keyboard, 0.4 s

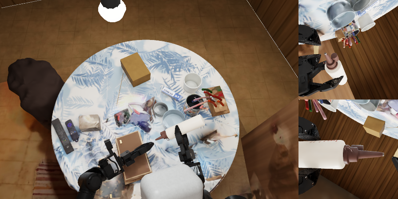R 151 1073 350, -24 -10 97, -43 -88 -20, 53. L 15 1148 285, 85 5 52, 26 -90 -35, 18. Camera 1348, 0 91 42, 100 0 0

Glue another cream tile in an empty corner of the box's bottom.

R> a1 x40 L> a9 f25 s30 i7 e10 j15 x18
